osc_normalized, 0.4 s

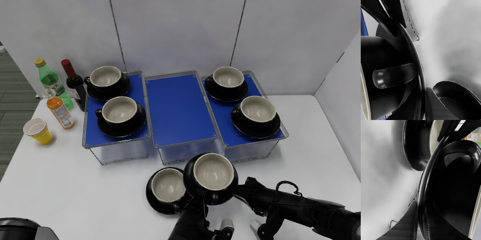R 226 -134 130, 45 71 -54, 28 47 84, 6. L 200 -43 130, 74 -32 -59, -54 23 -81, 6. Camera 1 8 732, 61 0 -79, 0 -100 0

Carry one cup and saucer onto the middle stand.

[0.211, 0.178, 0.248, 0.025, -0.028, -0.132, 1.00, 0.259, 0.187, 0.261, 0.003, -0.012, -0.138, 1.00]
